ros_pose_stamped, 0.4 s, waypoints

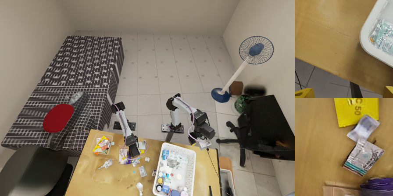R 216 -102 78, -4 7 -100, 99 11 -3, 92. L 198 354 265, 40 14 -91, 33 -94 0, 55. Camera 482 18 1269, -54 -3 -84, -6 100 0
right_pose: {position: {x: 0.2164, y: -0.1024, z: 0.0778}, orientation: {x: -0.666, y: -0.745, z: -0.012, w: 0.039}}
right_gripper: {position: 0.0922}
left_pose: {position: {x: 0.1982, y: 0.3536, z: 0.2647}, orientation: {x: -0.962, y: -0.166, z: -0.212, w: 0.035}}
left_gripper: {position: 0.0546}

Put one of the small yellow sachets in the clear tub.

right_pose: {position: {x: 0.2242, y: -0.0519, z: 0.0731}, orientation: {x: -0.607, y: -0.793, z: -0.019, w: 0.035}}
right_gripper: {position: 0.0927}
left_pose: {position: {x: 0.1982, y: 0.3536, z: 0.2648}, orientation: {x: -0.962, y: -0.166, z: -0.213, w: 0.034}}
left_gripper: {position: 0.0553}
